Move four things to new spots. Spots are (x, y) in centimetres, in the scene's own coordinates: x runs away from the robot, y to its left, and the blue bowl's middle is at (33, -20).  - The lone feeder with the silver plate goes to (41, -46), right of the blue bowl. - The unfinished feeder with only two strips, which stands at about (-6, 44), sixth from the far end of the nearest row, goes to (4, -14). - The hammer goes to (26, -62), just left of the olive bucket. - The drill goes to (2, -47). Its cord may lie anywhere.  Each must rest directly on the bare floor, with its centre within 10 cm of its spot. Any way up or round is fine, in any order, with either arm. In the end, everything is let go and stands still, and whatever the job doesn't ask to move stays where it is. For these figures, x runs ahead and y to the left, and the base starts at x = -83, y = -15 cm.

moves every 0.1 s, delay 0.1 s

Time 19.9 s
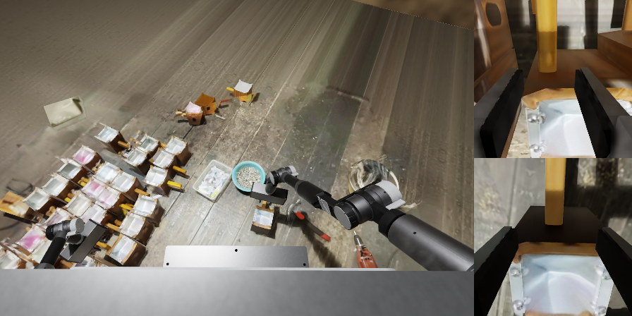C561 R537765335500600500597500475044e566623284 L353763286501600499546500589028e386644216 E500561

hold
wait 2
R500507501 L501504499
R501512502 L501507498
R502515502 L502509498
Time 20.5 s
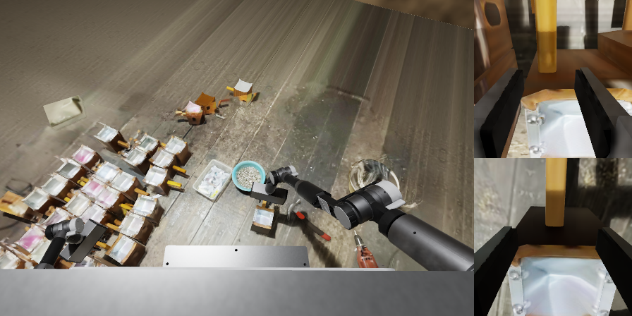C561 R537765335500600500597500475044e566623284 L354762286501600499546500589028e386644215 E500561

R501515501 L501512499
R500516500 L500515500
R500516500 L500516500
R500516500 L500516500
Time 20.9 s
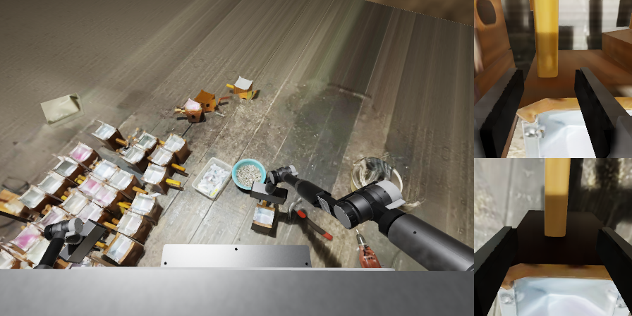C561 R537765336500600500597501475044e566623284 L354761286501600499547500588028e387644214 E500561

R500516500 L500516500
R500515500e502520496 L500515500
R500515500e502520496 L500515500
R501515500 L500514500
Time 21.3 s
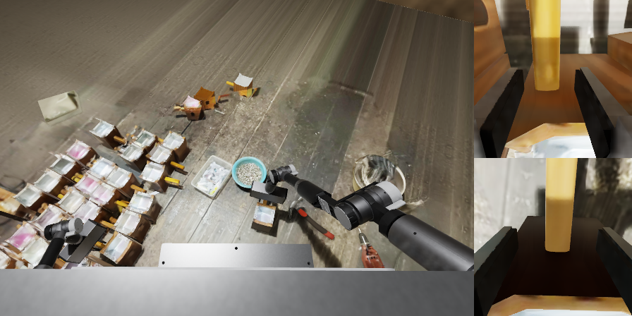C561 R537765336499600501597501475044e566623283 L354761286501600499547500588028e387644214 E500561

R501512500 L500511500
R500510500 L500510500
R500510500 L500510500
R500510500 L500510500
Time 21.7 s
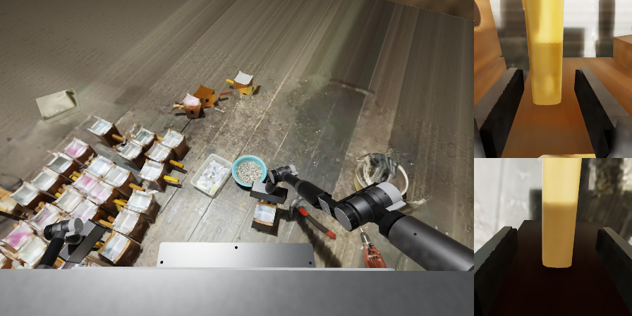C561 R537765336499600500597501475044e566624283 L354761286501600499547500588028e387644214 E500561

R500507500 L500507500
R500505500 L500505500
R500503500500499500460 L500503500500501500472
R500501500500500500460 L500502500500501500472
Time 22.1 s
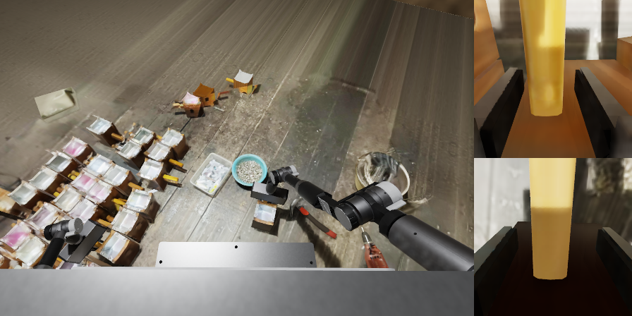C561 R538765336500600500597500475031e566623283 L354761286501600499547500588023e387644214 E500561

R500500500500500500482 L500501500500500500483
R500501501500500500483 L500501500500500500482
R500501500500500500483e497498503 L500500500500500500482
hold
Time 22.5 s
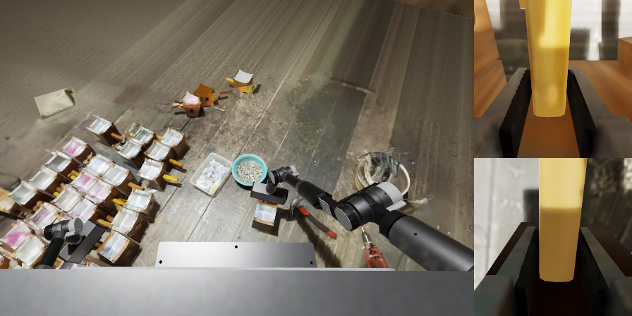C561 R538765336500600500597500475019e567625282 L354761286501600499547500588019e387644214 E500561

R500495500 L500495500
R500489500 L500489500
R501489497 L500487500
R500488499 L500486500
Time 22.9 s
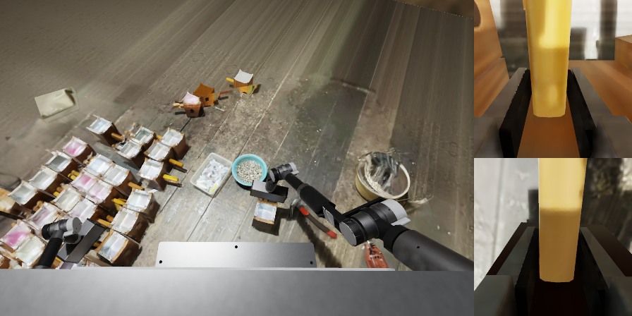C561 R538761335500600500597500475018e571631275 L354757286501600499547501588019e387644212 E500561

R499490499 L500488500
R500496500 L500494501
hold
hold
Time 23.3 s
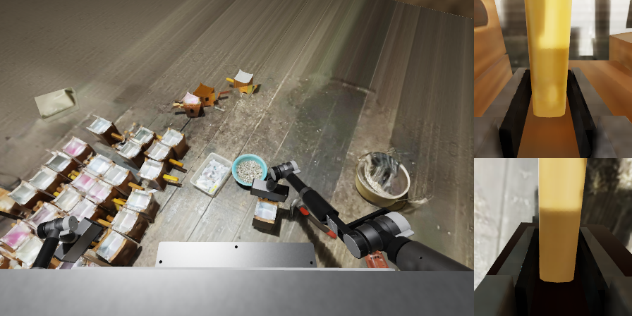C561 R537758336500600500597501475018e573634270 L354754286501600499547500588019e387643211 E500561

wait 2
R504497501500504500490 L500498500
R508493502500508500490 L500495500
R511492503500509500490 L500493500
R510493503500508500490 L500494500
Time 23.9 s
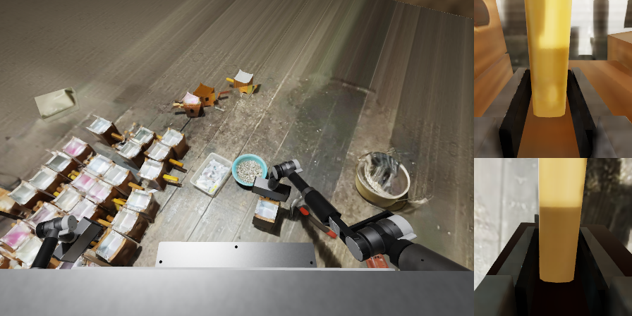C561 R540755337500600500594500466018e575635268 L354752286501600499547500588019e387643210 E500561

R511494504500509500490 L500494500
R511493504500509500490 L500493500
R511493504500509500490 L500493500
R510494504500509500490 L500494500
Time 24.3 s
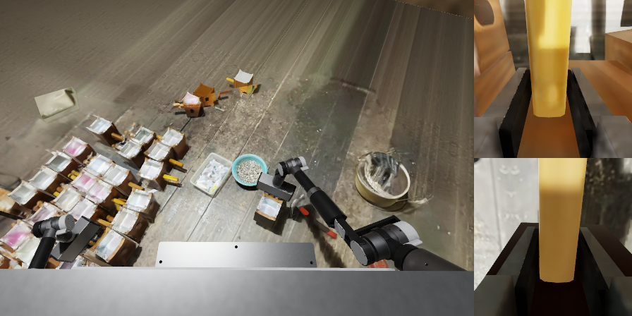C561 R544752338500600500590500456018e577637266 L354749286501600499547500588019e387643209 E500561

R510494505500508500490 L500494500
R510494506500509500490 L500494500
R511494506500509500490 L500494500
R510494505500508500490 L500494500
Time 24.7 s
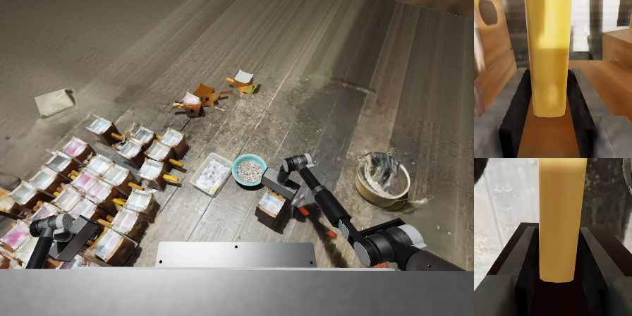C561 R549749340500600500582500443018e580638266 L354746286501600499547501588019e387643208 E500561

R510494506500509500490 L500493500
R510495507500509500490 L499493500
R511495508500509500490 L500494500
R510495507500508500490 L500494501
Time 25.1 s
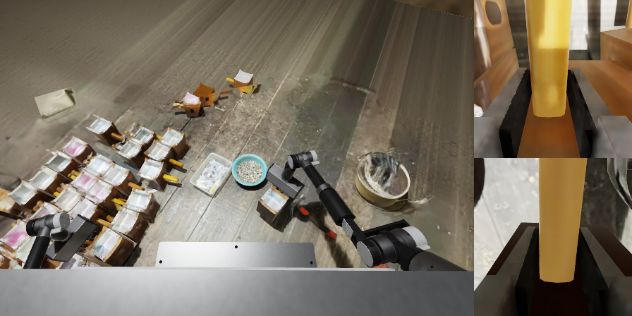C561 R553747342500600499574500432018e582638266 L354743286501600499547501588019e387643207 E500561

R509495508500508501490 L500493501
R509495508500509501490 L500493500
R511495509500510500490 L500494500
R509496509500509500490 L500494500
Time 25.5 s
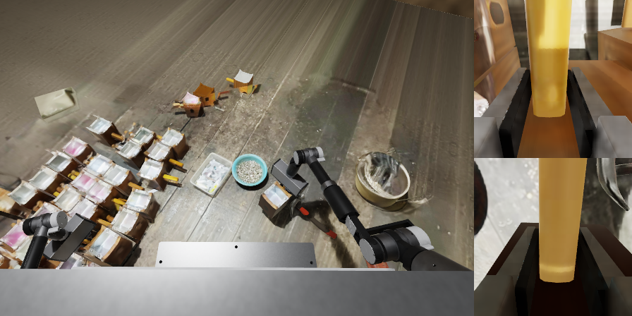C561 R557745345499600500565500424018e583638267 L354741286501600499547501588019e387643206 E500561

R509497509500508500490 L500494500
R510497509500509500490 L500494500
R510496510501509500490 L500493500
R509497509501508500490 L500494500
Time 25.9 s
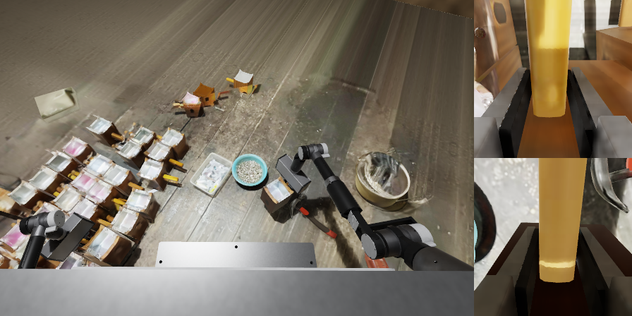C561 R561743349499600500553500415018e584637270 L354737286501600499547501588019e387642206 E500561

R509498509500508500490 L500494500
R509497511500509500490 L500493500
R509497511500510500490 L500493500
R509498510500509500490 L499494500
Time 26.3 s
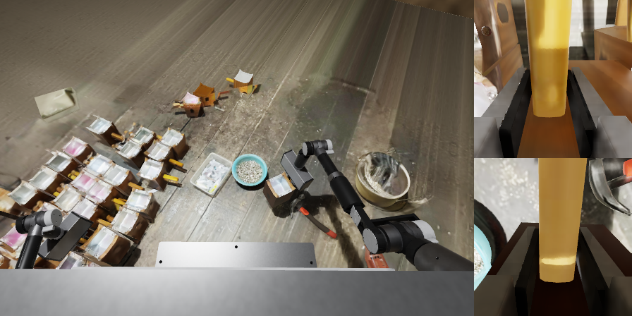C561 R565742352500600500541500409018e586635273 L354734286501600499547501588019e387642205 E500561

R509499511500508500490 L500494500
R509499511500509500490 L500493501
R509498512500509500490 L500493500
R508499511500508500490 L500494500
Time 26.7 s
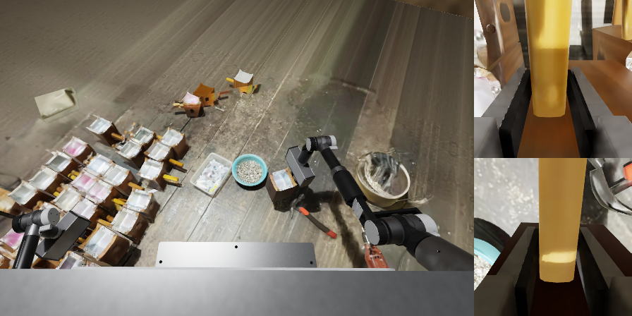C561 R569741357500600500529500404018e587633277 L354731286501600499547501588019e387642205 E500561

R508500511500508500490 L500494500
R508500512500509500490 L500494501
R509500512500509500490 L500493501
R508500511500508500490 L500494500
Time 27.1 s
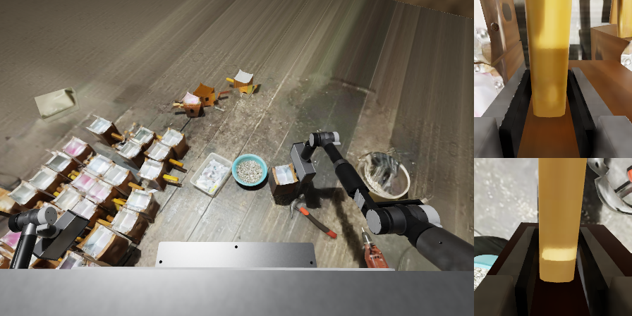C561 R572741361500600500517500401018e588629283 L354729286501600499547501588019e387642204 E500561

R508501511500509500490 L499494500
R508501512500509500490 L500493500
R508501512500509500490 L500493500
R507501512500508500490 L500494500
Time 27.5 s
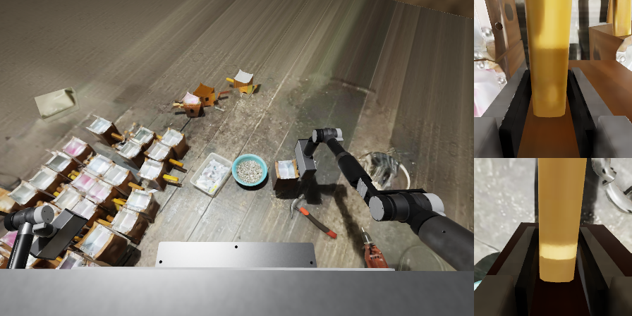C561 R575742365500600500503500400018e589624290 L354726286501600499547500588019e387642204 E500561

R507502512500508500490 L500494500
R507502511500509500490 L500494500
R507501511500508500490e502469531 L499494500
R506501510500507500490e502484520 L499495500e506507501
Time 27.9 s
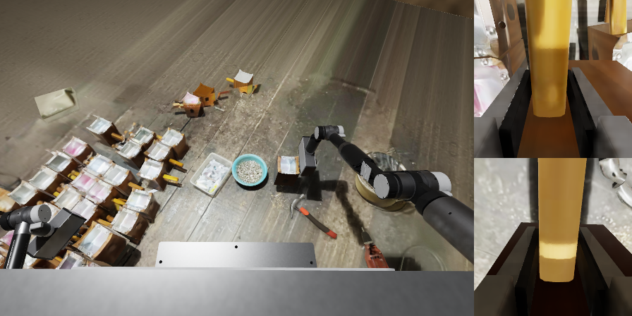C561 R578743369500600500491500400018e590616299 L354722286501600499547501588019e387642203 E500561

R505500509500505500490 L500497501e507510502
R505503507501505500490 L501498501
R505503507500505500490e503510501 L500496501
R504504507500504500490e503513500 L500497501
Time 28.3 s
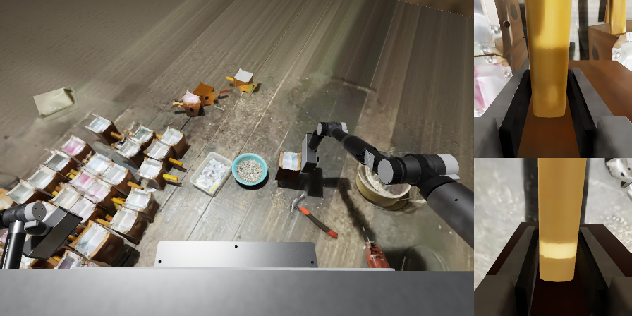C561 R580740373500600500483500401018e591610304 L354717285501600498547501588019e388642204 E500561

R503504506500504500490 L500498501
R503503504500504500490 L500498501
R503503505500504500490e498499504 L499498500e506505502
R503502504500503500490 L500498500e507508503
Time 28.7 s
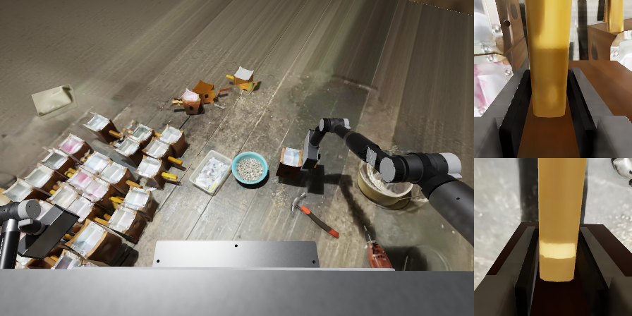C561 R582738374500600500477500403018e591609304 L354713285501600498547501588019e388642204 E500561

R505502505501502499490 L501499501
R502502503500503500490 L500498501
R502502503
R501502503 L499499501
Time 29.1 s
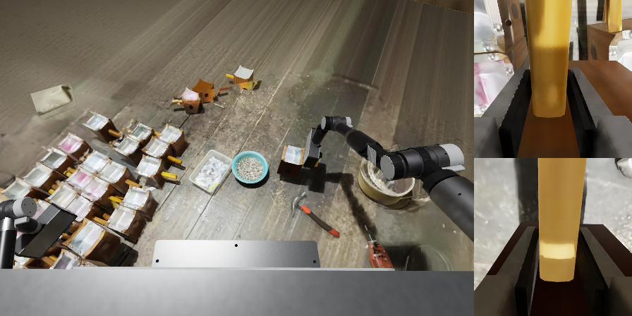C561 R583737376500600500473500404018e591608306 L354710285501600498547501588019e390642205 E500561

L500497500e507503503
L500496500e509503504
L501496501
L500496501
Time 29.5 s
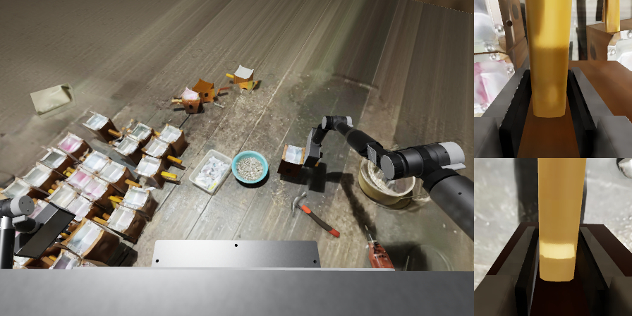C561 R584737376500600500473500404018e591608306 L354709285501600499547501588019e391643206 E500561

L500496501
Re498505497 L500497500
Re498505497 Le506502502
Re498505497 Le506502503
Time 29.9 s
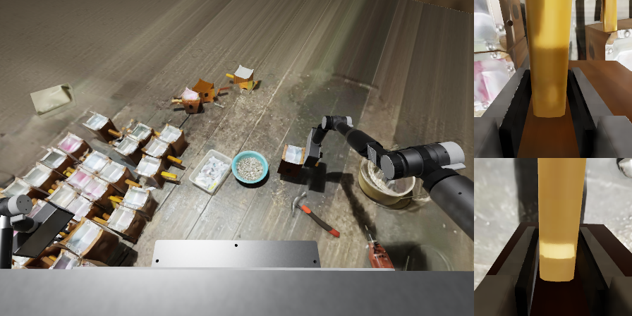C561 R584737376500600500473500404018e591608306 L354707285501600499547501588019e391643206 E500561

Re498506497
Re498505497
Re498505497
L508501509e501502506
L529503531500500498490e503506523
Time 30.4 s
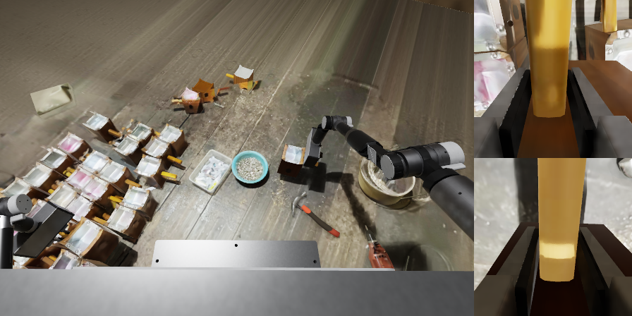C561 R584737376500600500473500404018e591608306 L354707286501600499547501588019e393644209 E500561

L553500557500500497490e505509543
L567493572e506509557
L569485575501502500490e506506560
L558482563501503502490e506502553
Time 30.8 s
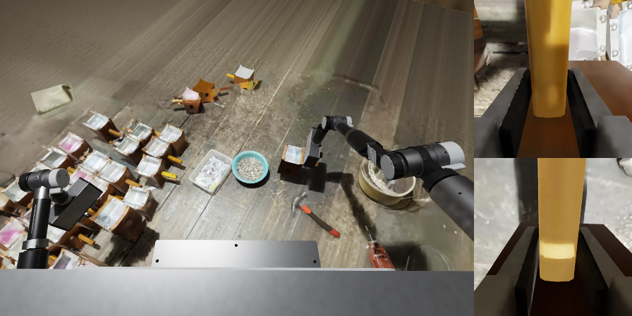C561 R583737376500600500473500404018e591608306 L380705312503600498547501589019e395646225 E500561

L536486540501502502490e505500535
L515494516e502500514
L503499504
hold
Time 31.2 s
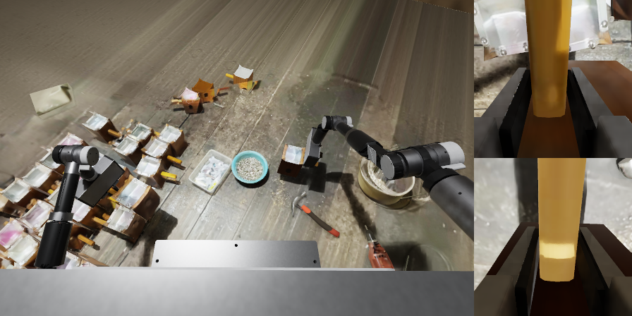C561 R583737376500600500473500404018e591608306 L389701323501600499548500588019e396646237 E500561

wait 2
L507505501e502501501
L527518505499499499490e508501504
L554533508497499498490e515501509
L579545508496500498490e522501513
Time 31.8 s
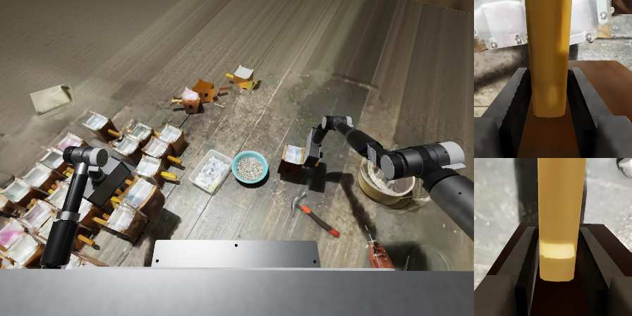C561 R583737376500600500473500404018e591608306 L397706324502600497547502588019e399646238 E500561

L598551504496500498490e527500515
L611553496497501499490e531499516
L616549488e534497517
L613544480500503501490e535496517
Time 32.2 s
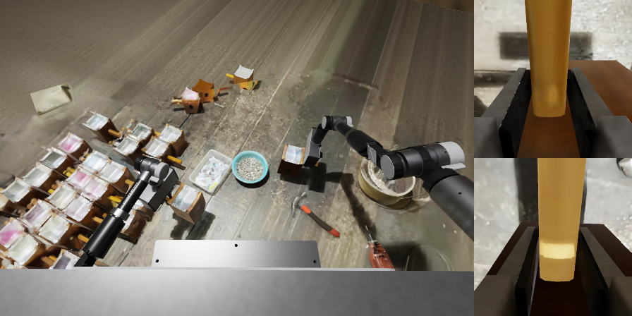C561 R583737376500600500473500404018e591608306 L444731323503600493545505589019e411646244 E500561

L603537476502504502490e534494516
L589530474503504501490e532493514
L570522476503503501490e527494511
L549516482503502501490e520494509
